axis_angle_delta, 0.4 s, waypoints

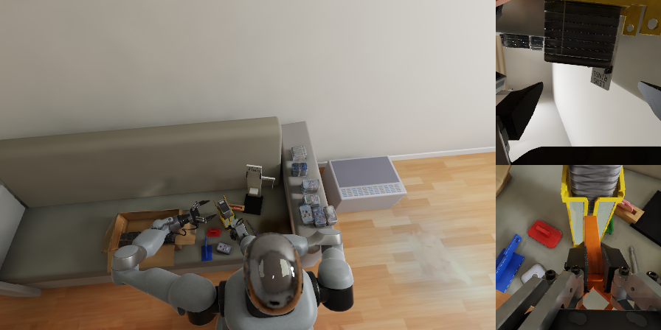R 403 120 177, 61 28 -74, 41 -91 0, 14. L 492 221 262, 36 -93 -6, 92 37 -12, 98. Camera -102 50 1534, 56 -3 -83, -9 -100 -3

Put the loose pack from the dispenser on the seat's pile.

right position: 0.1 0.0 0.0; rotation: -0.77 -0.22 0.60 0.8; gripper: 0.0
left position: -1.5 -0.6 -0.8; rotation: 0.06 -0.95 0.31 7.5; gripper: 9.8
